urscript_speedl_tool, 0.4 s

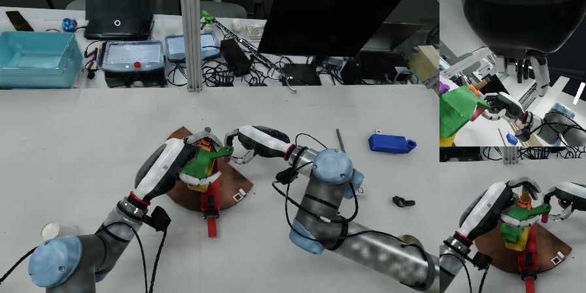R 70 699 385, -83 48 -30, -35 -2 94, 20, tips -29 117 186, -30 152 188, -52 159 185, -19 106 114, -62 116 85. L 16 530 273, 97 -21 -12, -2 41 -91, 57, tips -66 -94 181, -64 -170 185, -84 -159 173, -37 -102 119, -79 -117 77. Camera 844, 4 86 50, 100 -5 0

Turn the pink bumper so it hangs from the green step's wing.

speedl(in_tool([0.000, -0.002, 0.002, -0.01, 0.00, 0.01]), a=5) # right
rq_move(255) # right
set_thumb([0.000, 0.000, 0.000]) # right
set_index([0.000, 0.000, 0.000]) # right
set_middle([0.000, 0.000, 0.000]) # right
set_ring([0.000, 0.000, 0.000]) # right
set_little([0.000, 0.000, 0.000]) # right
speedl(in_tool([0.000, 0.000, 0.000, 0.00, 0.00, 0.00]), a=5) # left
rq_move(108) # left
set_thumb([0.000, 0.000, 0.000]) # left
set_index([0.000, 0.000, 0.000]) # left
set_middle([0.000, 0.000, 0.000]) # left
set_ring([0.000, 0.000, 0.000]) # left
set_little([0.000, 0.000, 0.000]) # left
